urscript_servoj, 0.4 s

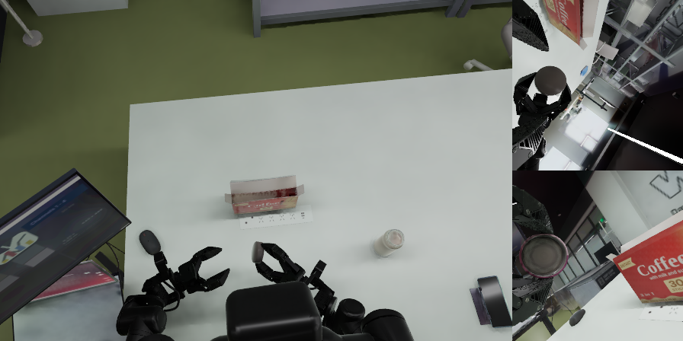R joints 24 -21 21 -97 -122 30 14, 314 5 237, 70 71 -3, -40 36 -84, 67. L joints 23 29 -5 -102 43 11 -62, 296 85 272, 34 -94 5, -77 -25 59, 95. Camera 70 10 1468, 39 -2 -92, -10 -99 -2
servoj([0.4114, -0.3630, 0.3732, -1.6941, -2.1313, 0.5195, 0.2438]) # right
rq_move(73) # right
servoj([0.4052, 0.5006, -0.0795, -1.7769, 0.7549, 0.1878, -1.0852]) # left
rq_move(0) # left

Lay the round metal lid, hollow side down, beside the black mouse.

servoj([0.3057, -0.3175, 0.4523, -1.5178, -2.3032, 0.6995, 0.2656]) # right
rq_move(184) # right
servoj([0.4054, 0.5121, -0.0833, -1.7771, 0.7760, 0.1942, -1.0682]) # left
